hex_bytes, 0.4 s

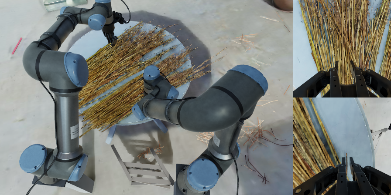R 23 1060 578, 0 100 0, 21 0 -98, 12. L -218 931 943, 0 100 0, 65 0 -76, 30. Camera 1090, 0 86 51, 100 0 0

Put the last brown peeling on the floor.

7F880886C800800800D8A800800800800800800A79
